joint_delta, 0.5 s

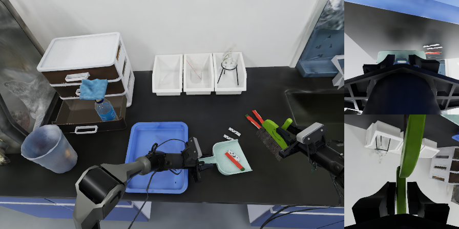R joints -29 86 -46 -87 -56 51, 385 -301 226, 82 49 -28, -54 83 -13, 16. L joints -31 115 -57 71 -39 -44, 326 -54 75, 23 -84 -50, 96 28 -2, 26. Camera -8 -4 852, 58 11 -81, 7 -99 -9

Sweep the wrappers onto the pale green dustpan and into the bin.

R569590414513517501494 L516329640360574554474
